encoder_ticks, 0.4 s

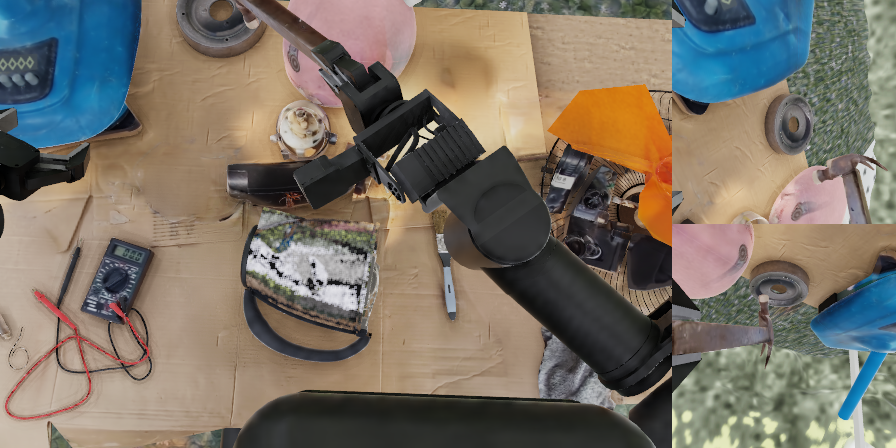R joints -24 -20 51 -98 64 14 30, 528 64 289, 74 56 -39, 29 26 92, 26. L joints 10 28 19 -98 5 33 -44, 460 428 197, 74 -31 -60, -38 -92 0, 107. Camera 160 37 971, 23 1 -97, 5 -100 0
1775,1826,2634,934,2772,2204,2389,26,2158,2362,2267,931,2100,2428,1549,107

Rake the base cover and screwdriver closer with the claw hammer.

1659,1973,2662,1264,2741,2123,2247,0,2158,2362,2267,931,2100,2428,1549,107
